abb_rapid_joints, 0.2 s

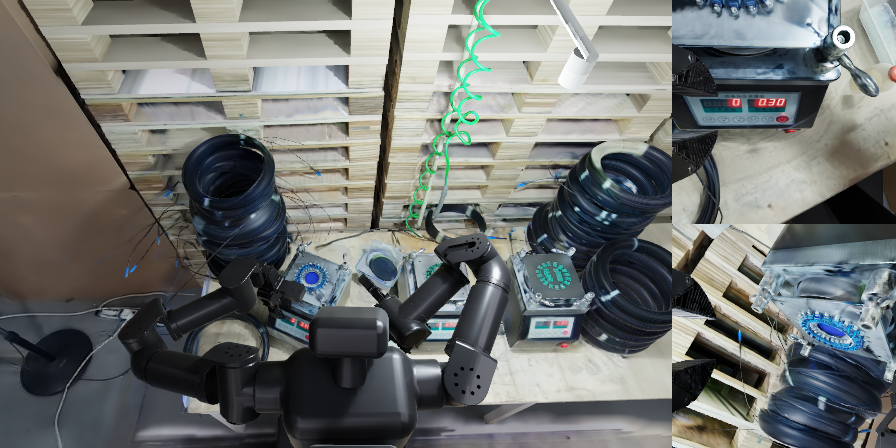R joints -104 -29 132 -153 -77 89 -90, 367 -72 387, 83 47 -31, 3 50 87, 35. L joints -46 67 -62 -132 -10 35 -81, 324 195 268, -9 -19 -98, -90 43 1, 29. Camera -197 29 1518, 57 -1 -82, -1 -100 0
T_ROB_R: MoveAbsJ [-104.0,-28.5,132.5,-152.9,-77.5,89.3,-89.7], vmax, fine, tool0;
T_ROB_R: g_MoveTo 35.0;
T_ROB_L: MoveAbsJ [-46.3,66.6,-62.0,-132.2,-9.8,34.8,-80.6], vmax, fine, tool0;
T_ROB_L: g_MoveTo 29.1;

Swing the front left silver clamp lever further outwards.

T_ROB_R: g_MoveTo 36.0;
T_ROB_L: MoveAbsJ [-46.1,68.5,-61.1,-130.1,-8.4,31.4,-79.7], vmax, fine, tool0;
T_ROB_L: g_MoveTo 30.1;
